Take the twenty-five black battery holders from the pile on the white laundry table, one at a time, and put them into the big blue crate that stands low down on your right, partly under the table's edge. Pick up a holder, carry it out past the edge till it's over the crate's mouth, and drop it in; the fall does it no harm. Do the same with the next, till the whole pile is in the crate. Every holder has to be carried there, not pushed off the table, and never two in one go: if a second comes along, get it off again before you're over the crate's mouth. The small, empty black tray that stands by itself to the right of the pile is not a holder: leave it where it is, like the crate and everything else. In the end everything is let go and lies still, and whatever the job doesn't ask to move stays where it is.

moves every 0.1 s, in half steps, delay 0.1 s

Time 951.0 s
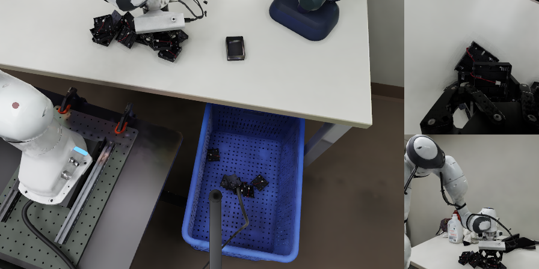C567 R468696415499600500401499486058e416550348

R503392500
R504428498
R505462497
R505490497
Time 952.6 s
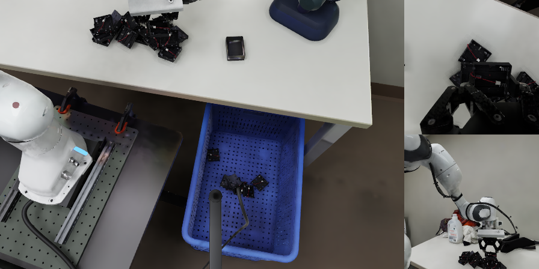C567 R468681415500600500401500486058e411546338

hold
hold
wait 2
R520500488502510501490e504500498
R573504459502540501490e517504504
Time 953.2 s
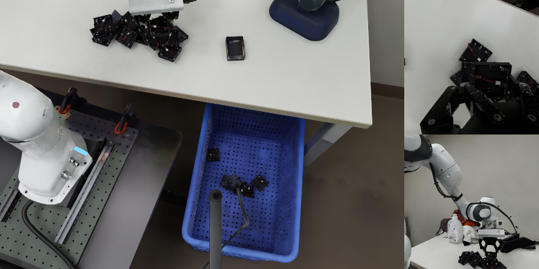C567 R469681416500600500401500487058e412546339

R649508410502580504490e539510509
R722512343502622504490e565516512
R682512370502598504490e555514512
R703514320501618506490e569520510
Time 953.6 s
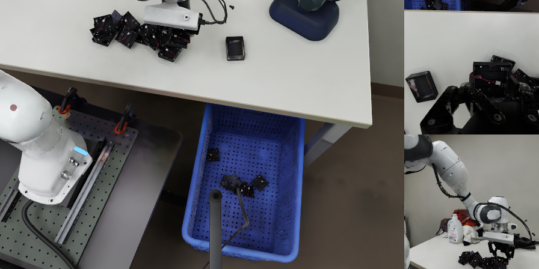C567 R489681401500600500403500525058e416547339

R704516274502638504490e579526505
R653512323500610503490e564522504
R657512274499618502490e571526496
R636510259500622500490e570526488
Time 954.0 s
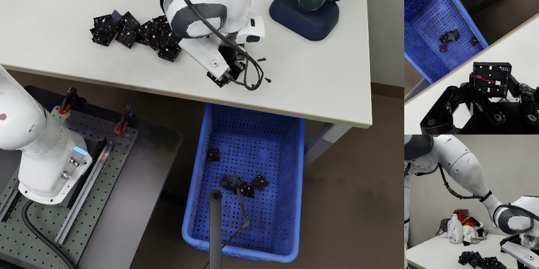C567 R518682369499600500435499576058e426550338

R598508321500594500490e554522490
R579506322501584498490e551522488
R552506374501564498490e538516492
R531506427503542500490e527512496
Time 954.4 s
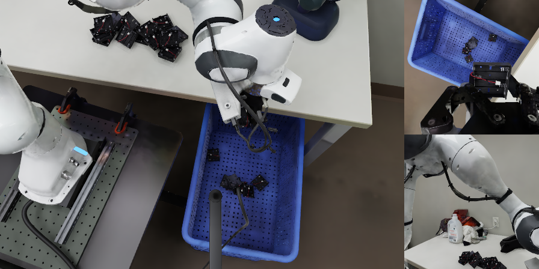C567 R533683338500600499479501598058e433552336

R517506470502524501490
R507506498504512501490
R504504508504506501490
R502504507
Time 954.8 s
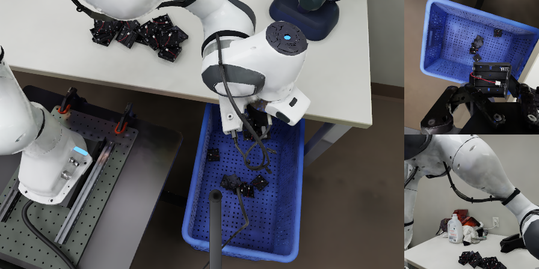C567 R536683330500600498492502600058e435553335

R501504506
R501504506
hold
hold
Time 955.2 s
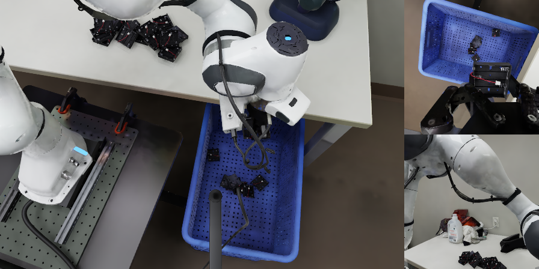C567 R536683331500600500493500600058e436554336

hold
hold
hold
hold
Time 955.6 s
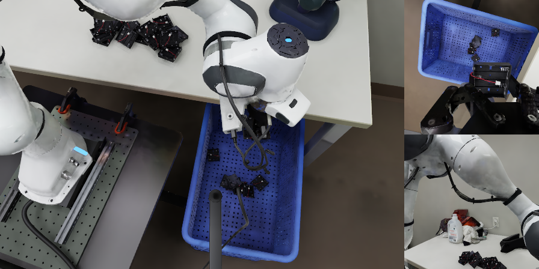C567 R536683331500600500494500600058e436554335

hold
R500498500500498500520
R500496500500498500520
R498496499500498500520
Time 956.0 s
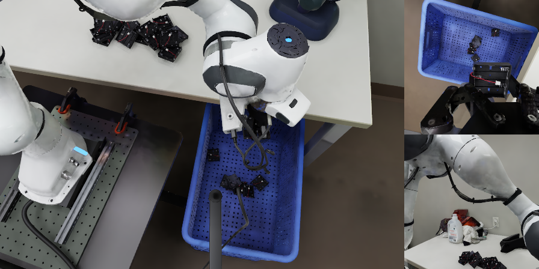C567 R536683331500600500494500600062e436554335

R498496499500498500512
R498496499
R498498499
hold
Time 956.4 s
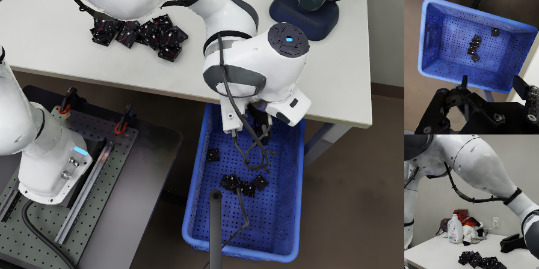C567 R536683331500600500494500600079e436554335

R497498497
hold
hold
hold
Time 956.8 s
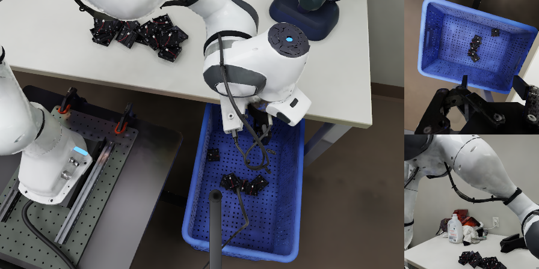C567 R536683331500600500493500600079e436554335

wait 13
R495502512e497498503
R490502546e494498508
R477504597e484496516
R459506653e478492523
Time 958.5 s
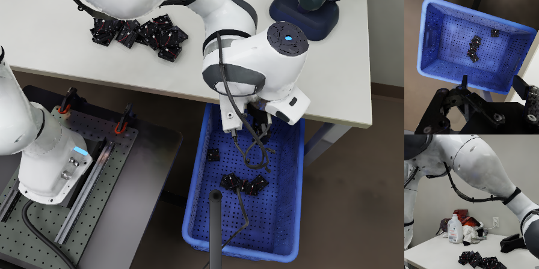C567 R535683333500600500492499600079e435553336

R438506705500504500500e467490530
R412506736500504500500e462490534
R387504751e455488533
R362502749500504497500e449486531
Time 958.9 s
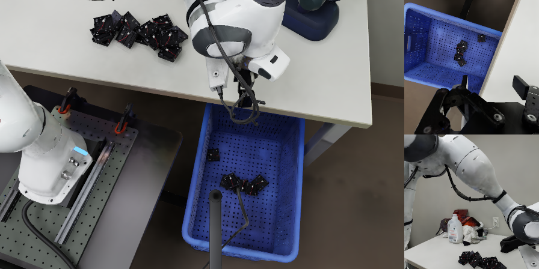C567 R525684363497600500489499599079e431552340

R343500738500504497500e446486525
R329498717501506496500e445486520
R325498690501506493500e446486515
R332498657501506493500e450488508
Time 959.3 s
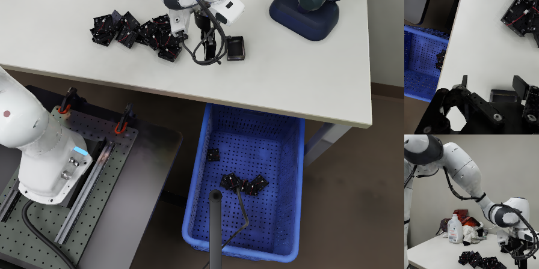C567 R501684400496600499487500599079e423550345

R349498624501506493500e456490503
R379498590502506494500e466492500
R420498556504508495500e478494498
R462500528504508495500e488496498
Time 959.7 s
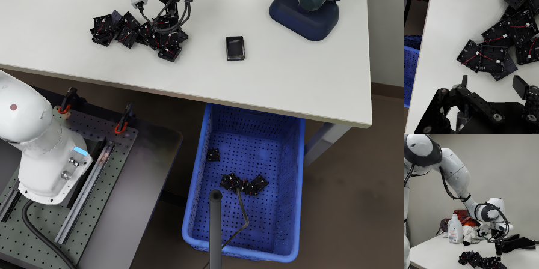C567 R477683420498600498486501599079e417549346

R488502511504508495500
R502504504503508497500
R503504505503508497500
R505504507503508497500
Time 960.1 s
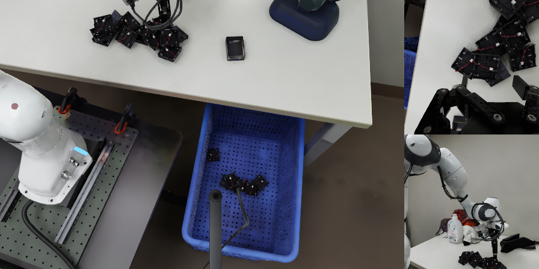C567 R474682422499600499486501599079e415549346

R505504507503508497500
R503504505503506497500
R502504504
R500504503
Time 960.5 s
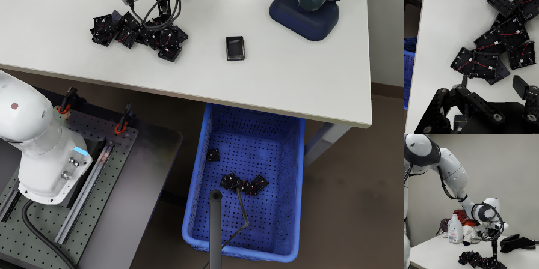C567 R474683422500600500488500599079e415549346

hold
hold
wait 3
R499530502500502500500
R499552502502504501500
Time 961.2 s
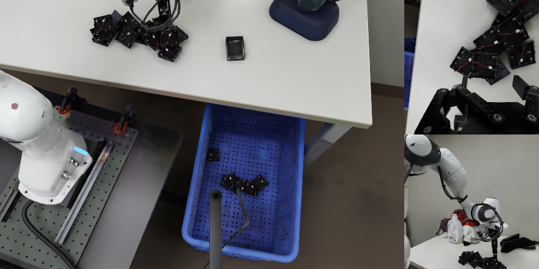C567 R474683422500600500489500599079e415549346

R497564500
R499568502
R499562504503504503500
R499552507503504503500
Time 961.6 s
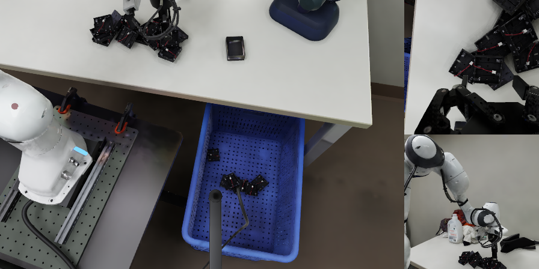C567 R474691421501600501490499600079e417550350

R499544507
R499536507
R501530506
R501526506
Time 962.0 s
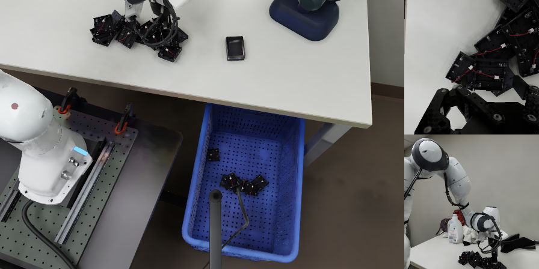C567 R474696422501600501491499600079e419552353

R501524506
R501526506
R501524506
R501520506
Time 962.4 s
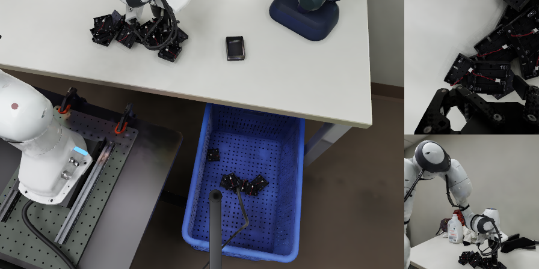C567 R474699422502600501492499600079e420553355

R502514504
R502510504
R502506504
R503506505
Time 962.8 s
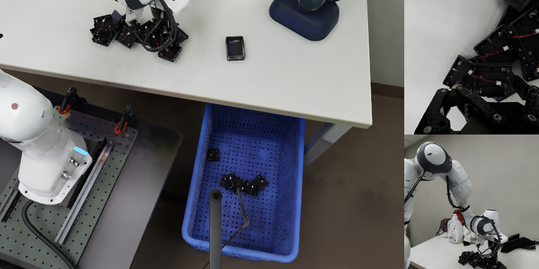C567 R473700422501600501493499600079e420554356

R505504504
R506502502
R506502502
R503500503
